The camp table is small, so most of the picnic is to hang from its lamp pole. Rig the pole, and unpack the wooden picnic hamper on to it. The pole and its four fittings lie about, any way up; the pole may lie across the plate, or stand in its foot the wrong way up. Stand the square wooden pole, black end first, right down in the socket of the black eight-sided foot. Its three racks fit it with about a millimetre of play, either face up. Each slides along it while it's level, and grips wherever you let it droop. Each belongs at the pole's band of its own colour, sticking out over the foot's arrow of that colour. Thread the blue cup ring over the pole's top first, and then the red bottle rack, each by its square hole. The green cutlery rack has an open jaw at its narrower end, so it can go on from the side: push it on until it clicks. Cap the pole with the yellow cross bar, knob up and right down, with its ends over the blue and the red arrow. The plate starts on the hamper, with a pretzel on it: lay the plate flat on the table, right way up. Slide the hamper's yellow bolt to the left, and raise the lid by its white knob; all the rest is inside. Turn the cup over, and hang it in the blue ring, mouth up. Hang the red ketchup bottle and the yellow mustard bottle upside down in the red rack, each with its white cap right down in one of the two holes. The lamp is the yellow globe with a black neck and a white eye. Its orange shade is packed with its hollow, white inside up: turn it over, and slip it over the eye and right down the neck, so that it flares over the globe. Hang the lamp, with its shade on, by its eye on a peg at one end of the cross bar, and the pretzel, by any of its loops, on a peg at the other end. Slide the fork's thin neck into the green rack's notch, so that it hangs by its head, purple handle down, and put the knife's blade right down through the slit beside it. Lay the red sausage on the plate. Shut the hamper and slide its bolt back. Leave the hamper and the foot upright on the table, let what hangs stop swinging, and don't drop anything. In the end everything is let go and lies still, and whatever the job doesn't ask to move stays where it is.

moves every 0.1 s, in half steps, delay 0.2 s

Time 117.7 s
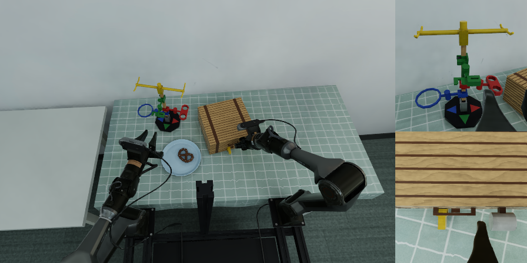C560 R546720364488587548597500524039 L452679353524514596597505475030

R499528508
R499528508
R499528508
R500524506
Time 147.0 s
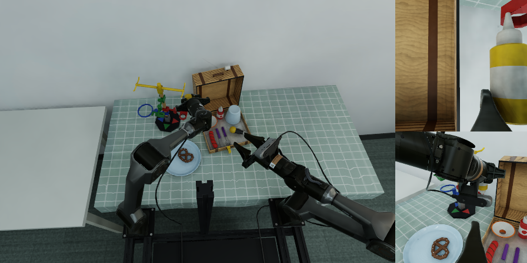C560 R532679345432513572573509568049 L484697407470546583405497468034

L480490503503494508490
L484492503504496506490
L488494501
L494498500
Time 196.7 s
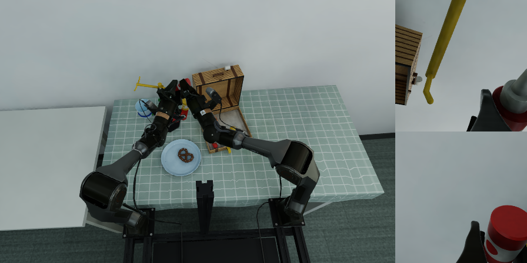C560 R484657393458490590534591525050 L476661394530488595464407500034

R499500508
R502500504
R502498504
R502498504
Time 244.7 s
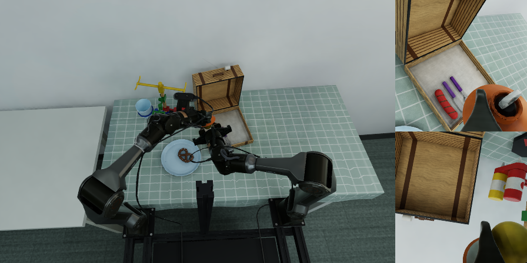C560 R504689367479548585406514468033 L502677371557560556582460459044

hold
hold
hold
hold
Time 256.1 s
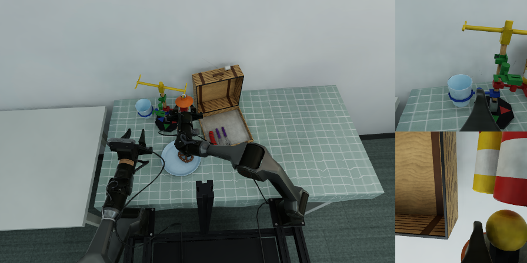C560 R480694398491519598400497492046 L438679355505513599600505494044

hold
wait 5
R502494474 L508508505493504508500
R504490446 L515514509489508515500
R508488434494500506500 L525526516482514527500
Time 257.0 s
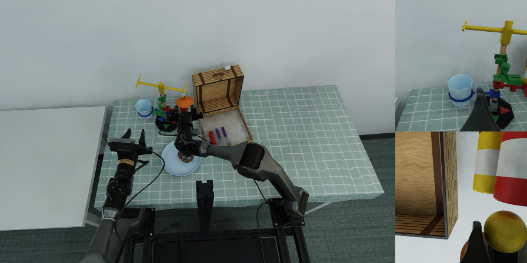C560 R481694398492519598400497492047 L438679355505513599600505494044

R507484430491498513500 L533530520478520535500
R516490447483500521500 L539532521475524540500
R521496461478500527500 L539534519475524542500
R528500470472502534500 L537534517477526543505
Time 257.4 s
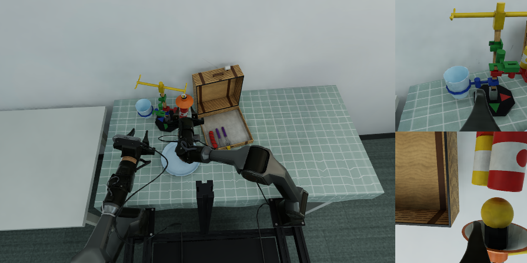C560 R482692388490522597401493492047 L442684358511526596597519484044

R524504470467500538500 L535534514477526541505
R524506468465498542500 L535534514477528541505
R526506468465500542500 L535534512477528541500
R526504468467500544500 L535536510477530539500
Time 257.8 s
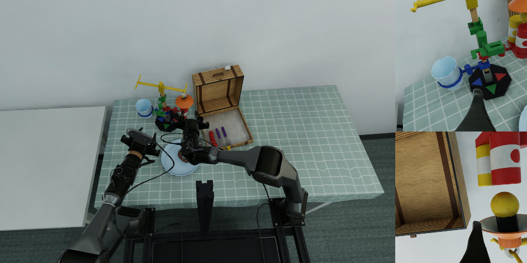C560 R487692383488534593403475497047 L448690360516541590587537467050

R526504468467502544500 L534536508477530537500
R526504466467502544500 L534536506477530537505
R527504464467502544500 L536534506478530535505
R525502464467502544500 L534536504476530534505
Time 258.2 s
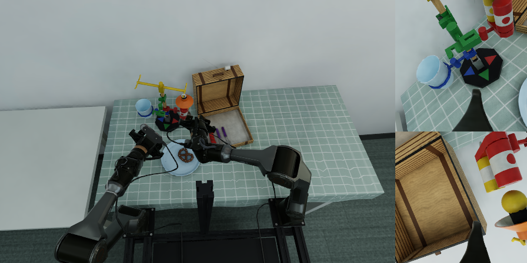C560 R493692379481546587411454505047 L453696361520556580570550448053

R523500463467504546500 L532534504477532537500
R521500461469504546500 L530534502479534537500
R521498461469506546500 L528536500479534537500
R521498461469506546500 L528534500479534537506
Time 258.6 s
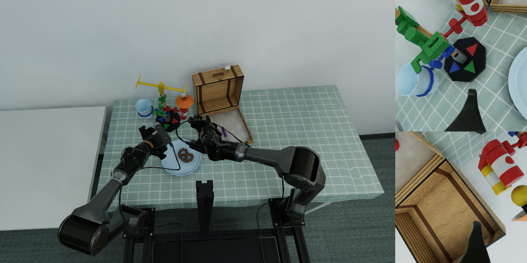C560 R499692374474554580424437518047 L458702362520570569550553432057

R519496461469506548500 L528534498479536537506
R517496459471506548500 L526534498480536535505
R515496459471508548500 L526534496480538535500
R515494459471508548500 L526534496480538535500
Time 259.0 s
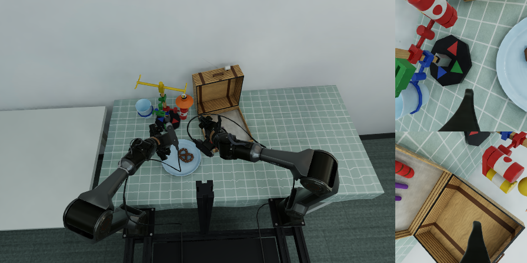C560 R504691369465559573442426532047 L462708362518580557526552418064

R515494461471508548500 L526532496480538535500
R515492461471510548500 L526532496480538533500
R513490463473510550500 L526530496480540533500
R513488463473512550500 L526530496480540531500
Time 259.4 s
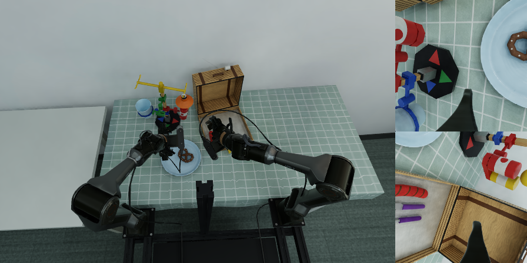C560 R509691364456560567462420547047 L466714361514589544500544410065

R512488465473512550500 L524530496480542531500
R512486465473512548500 L524530494480542531500
R512484467475512550500 L524532494480542531500
R512482469475512550500 L525532492480542531500
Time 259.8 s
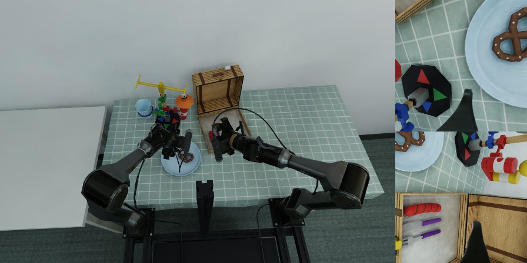C560 R513690359448558563486422560047 L471719361508594532474533409065

R512480471477514551500 L522530494478542531500
R512478471477514551500 L523530492478542529500
R512478473477514551500 L521530491478542529500
R512476475479514551500 L519528489478538527500
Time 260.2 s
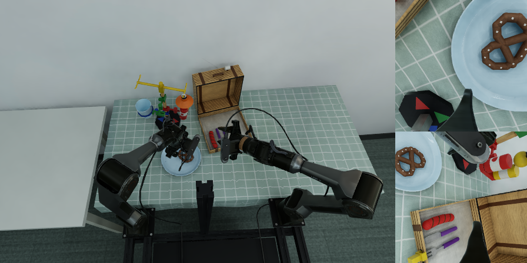C560 R517689355441553561509429570047 L475724361500598521450518415065

R512476475478514553500 L517524491480534523500
R514474477478516553500 L509516493487524515500
R513472479478516553500 L504508494491514509500
R513470481480516553500 L500502494496506506500
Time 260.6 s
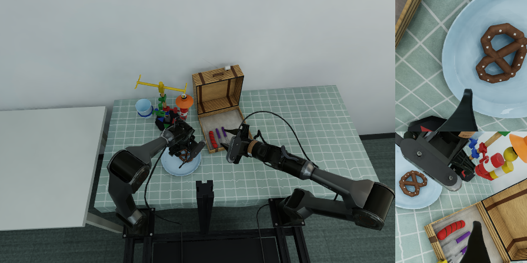C560 R520687351435546561532443576047 L478728360492599513434504425065

R515470481480514553500 L500500496496504504500
R517472483482516553500 L500500496498504504500
R517472483482516553500 L500498496
R519472485482516553500 L500500496
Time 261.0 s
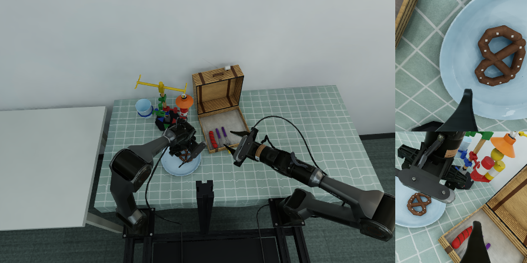C560 R524685348432537563551462577047 L478728359491599512433503426065

R519472487483516551500
R513476493489510539500
R512476495492510536500
R512478495494508532500
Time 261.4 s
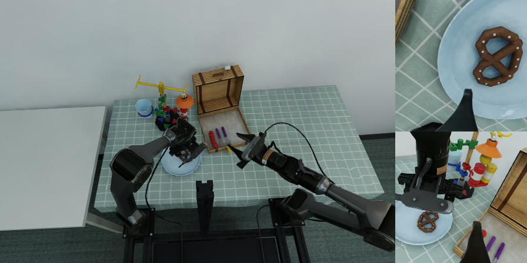C560 R527683346430528566565484575047 L478728359490599511432501427065

R514478495492510534500
R510478497494508528500
R512478499496508528500
R512480497496508530500
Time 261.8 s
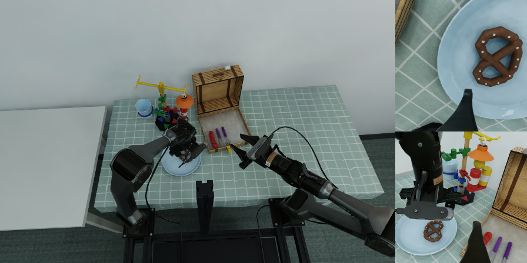C560 R530682345431523568569496572047 L478728359490599511432501427065

R514480497496508528500
R508482499499506522500
R504482500501504514500
R502484502503502510500
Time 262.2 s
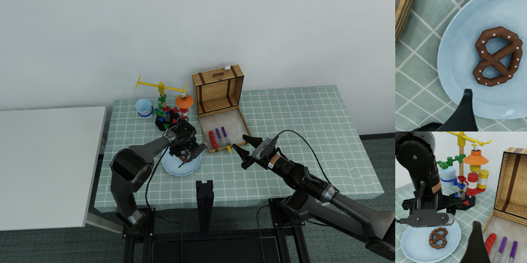C560 R532682345431518570572505569047 L478728359490599511432501427065

R500484502503500508500
R500484500506500506500
R500484500506500506500
R500488500506500504500
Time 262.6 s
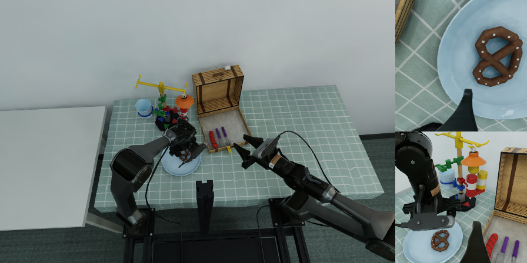C560 R532681345432517571573508568047 L478728359490599511432501427065

R500492500
hold
hold
hold
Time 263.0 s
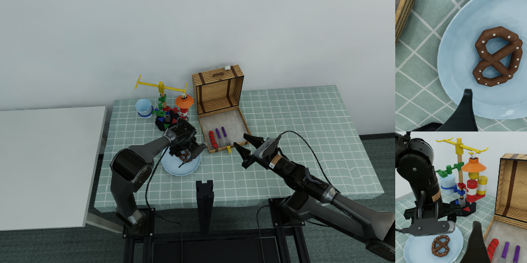C560 R532680345431514571572508568047 L478728359490599511432501427065

hold
L498520502
L494538504
L496538504498498500500
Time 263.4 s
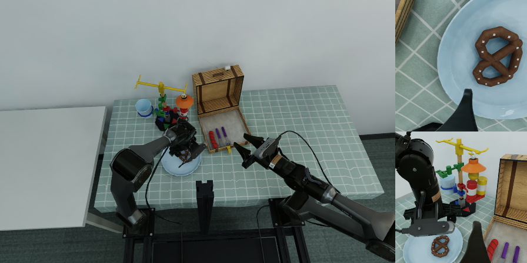C560 R532679345431514571572508568047 L478729359489599511432501427065

L494542502
L494538504
L492536501
L492530503
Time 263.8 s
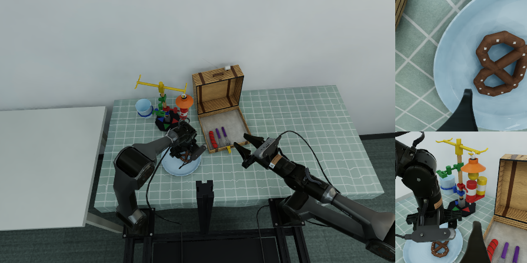C560 R532679345431514571573508568047 L478734359489599510431499428065

L492526501
L492524501
L492524501
L492524501
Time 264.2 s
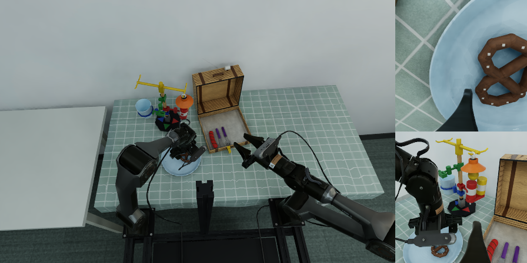C560 R532679345431514571573508568047 L477738360489599510431500428065

L492524501
L492518499
L494512500
L494508500
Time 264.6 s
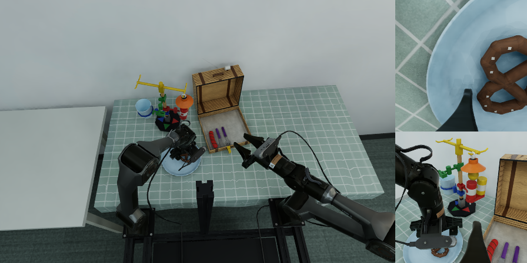C560 R532679345431514571573508568047 L477741360489599510431500428065

L494506498
L494506500
L494506500
L494504498
L496504498
hold
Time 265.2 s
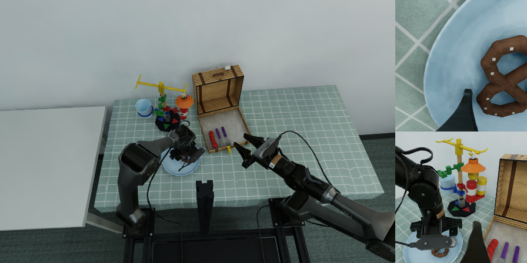C560 R532679345431514571573508568047 L476742360489599510432500427065

hold
L498502500500500502460
L498500500500500502460
L498500498500500502460
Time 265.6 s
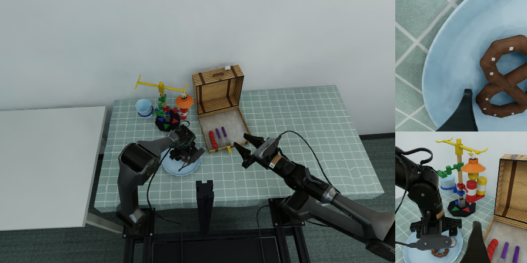C560 R532679345431514571573508568047 L477742360490599511432501427056

L500500498500500502460
L500500498500500500460
hold
hold
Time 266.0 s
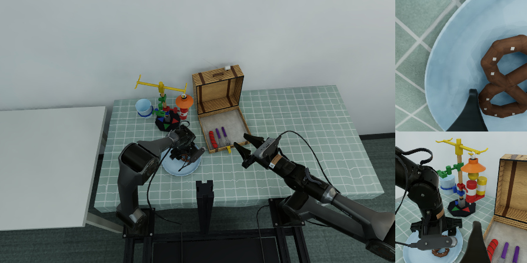C560 R532679345431514571573508568047 L476742360489599511432501427056

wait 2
L500476498
L500452498
L498442500502494494490
L502440506507488488490
L503444512513478481490
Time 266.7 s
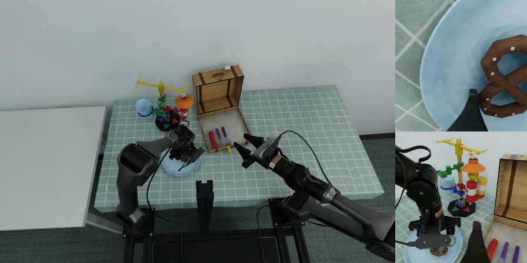C560 R532679345431514571573508568047 L475739359488599510433499426056

L503448514516470475490
L499450514516462469490
L499452514518460467490
L501450516520458465490
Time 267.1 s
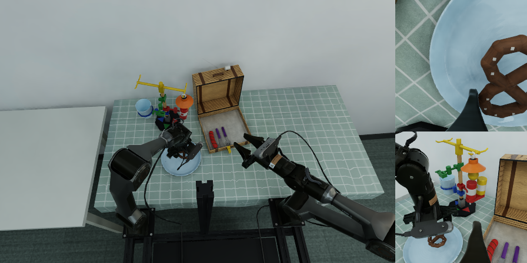C560 R532679345431514571573508568047 L474731360494599515443509418056

L501450516520458465490
L501448518521460463490
L501446518523460463490
L499444520525460464490
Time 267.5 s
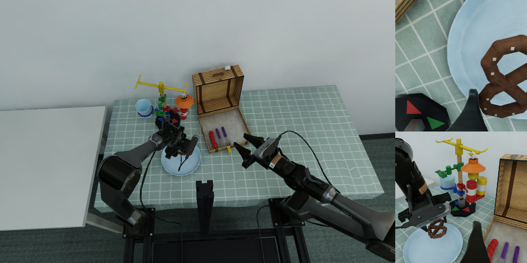C560 R532679345431514571573508568047 L472725361505597524465524410056

L499442522525460464490
L497440522525462462490
L496438524525462462490
L494436524525462462490
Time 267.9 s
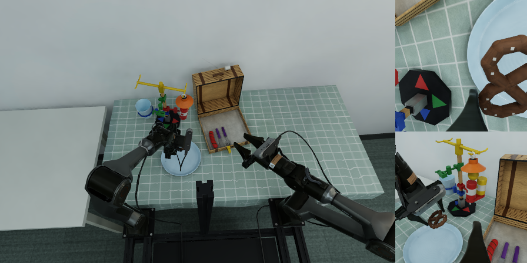C560 R532679345431514571573508568047 L470719363514592537489539409056

L492436524525462462490
L488434525525462460490
L486434525525462460490
L484434527525462460490
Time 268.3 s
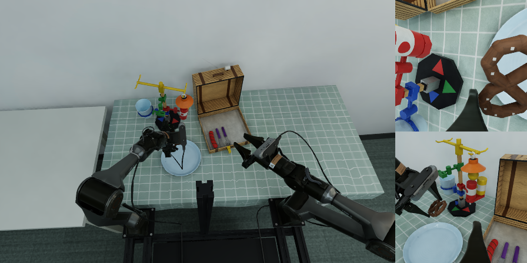C560 R532679345431514571573508568047 L468711365521584550514549414056

L482434527525464460490
L480434527525464460490
L476432528527464460490
L474432530527464458490
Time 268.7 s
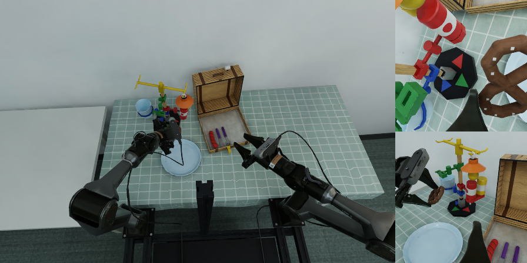C560 R532679345431514571573508568047 L464705368524574563539552424056

L472432530527464458490
L468432532527464458490
L466432534529464458490
L461434537529464460490
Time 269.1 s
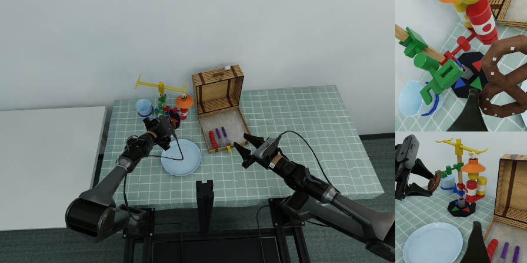C560 R532679345431514571573508568047 L460698372523562575562550439056

L459434539531464460490
L455436541531464460490
L451436543533466460490
L447440547533466460490
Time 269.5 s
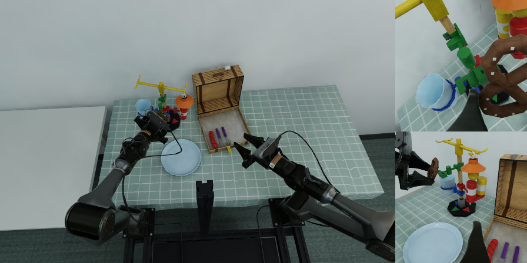C560 R532679345431514571573508568047 L454692377518548586580543459056

L445448548533466462490
L442456550532468466490
L436460550532468466490
L435466548531468464490
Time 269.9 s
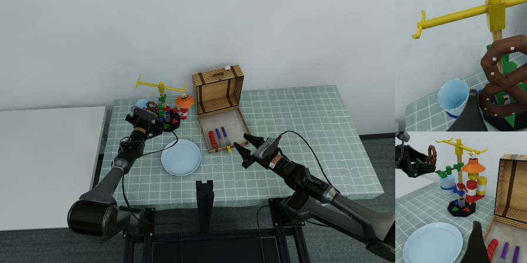C560 R532679345431514571573508568047 L445686383509533594593531480056

L439468542530472468490
L452472531524478476490
L456474525521482479490
L460476521519484481490
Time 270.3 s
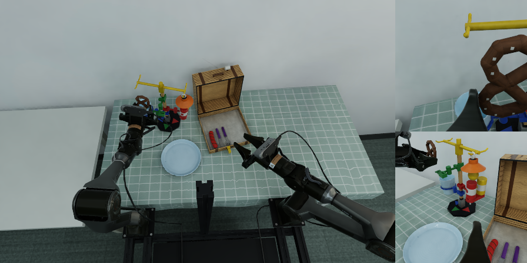C560 R532679345431514571573508568047 L436685390499520598598518497056

L469478518517486485490
L481478519515490491490
L489478521512494495490
L492476524510496495490
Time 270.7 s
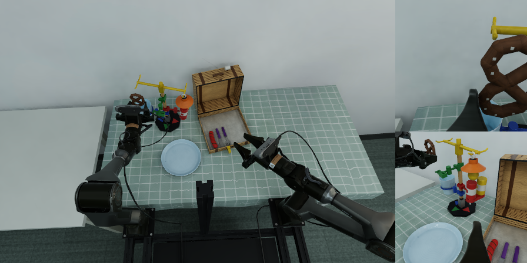C560 R532679345431514571573508568047 L432685392494516599599511504056

L494472526510496495490
L494468528512496497490
L494468524512496497490
L495468518512496497490
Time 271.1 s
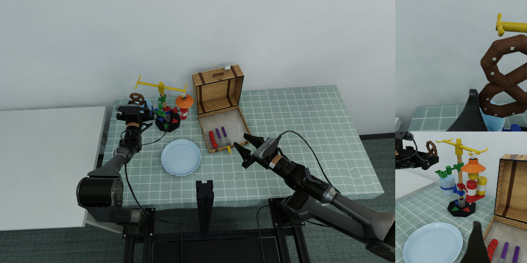C560 R532679345431514571573508568047 L432687395494516598599510505056

L495466514512496497490
L495466512512496497490
L495466510512496499490
L493466510510496499490
